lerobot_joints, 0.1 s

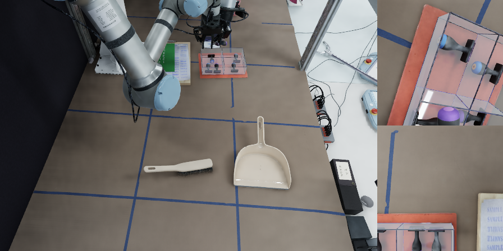R joints 38 -47 105 -110 115 146, 454 -114 199, 0 0 -100, -100 -9 0, 38. L joints -41 -138 -74 -116 -131 -94, 528 28 118, -9 -35 -93, 40 -87 29, 14. Camera 417 -1132 1000, -3 57 -82, 100 6 1
{"right_j1.pos": 37.9, "right_j2.pos": -46.7, "right_j3.pos": 104.7, "right_j4.pos": -110.2, "right_j5.pos": 115.3, "right_j6.pos": 145.8, "right_grip.pos": 43, "left_j1.pos": -41.2, "left_j2.pos": -138.3, "left_j3.pos": -74.3, "left_j4.pos": -116.2, "left_j5.pos": -131.0, "left_j6.pos": -94.1, "left_grip.pos": 16}

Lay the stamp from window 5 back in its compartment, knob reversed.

{"right_j1.pos": 38.1, "right_j2.pos": -46.7, "right_j3.pos": 104.6, "right_j4.pos": -110.2, "right_j5.pos": 115.3, "right_j6.pos": 145.8, "right_grip.pos": 43, "left_j1.pos": -42.6, "left_j2.pos": -150.7, "left_j3.pos": -60.8, "left_j4.pos": -98.6, "left_j5.pos": -130.8, "left_j6.pos": -128.2, "left_grip.pos": 0}
